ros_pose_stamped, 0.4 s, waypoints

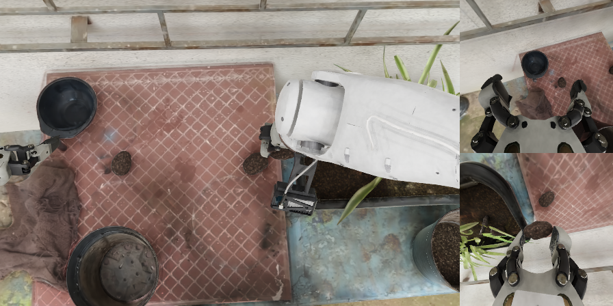R 440 -101 170, 10 7 -99, 18 98 8, 53. L 461 348 230, 79 -21 -58, -25 -97 1, 120. Camera 222 1 935, 26 -1 -97, -2 -100 0
right_pose: {position: {x: 0.4400, y: -0.1006, z: 0.1705}, orientation: {x: 0.094, y: 0.994, z: 0.037, w: 0.046}}
right_gripper: {position: 0.0531}
left_pose: {position: {x: 0.4611, y: 0.3477, z: 0.2297}, orientation: {x: 0.881, y: -0.109, z: 0.456, w: 0.064}}
left_gripper: {position: 0.1202}

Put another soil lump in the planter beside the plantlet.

right_pose: {position: {x: 0.3950, y: -0.1958, z: 0.1986}, orientation: {x: 0.052, y: 0.998, z: 0.011, w: 0.016}}
right_gripper: {position: 0.0388}
